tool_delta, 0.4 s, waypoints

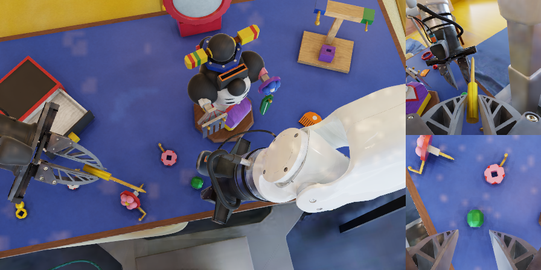R 15 780 184, -43 89 15, 32 0 95, 32. L -166 627 169, 84 51 -19, -38 29 -88, 11. Camera 1036, 0 94 34, 100 0 0

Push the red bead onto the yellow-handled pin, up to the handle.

R421486459504506495501 L500500500500500500489
